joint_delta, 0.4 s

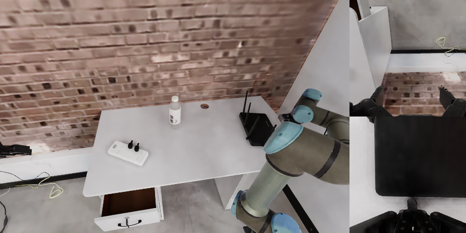R joints 41 -84 101 -105 -88 51, 444 -763 16, 0 5 -100, 99 -15 0, 1. L joints 71 -126 111 -103 -82 -15, 376 529 241, 48 -2 -88, 2 100 -1, 88. Camera -117 -16 817, 72 -12 -69, -16 -99 0

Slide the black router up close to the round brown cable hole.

R511489513496501524499
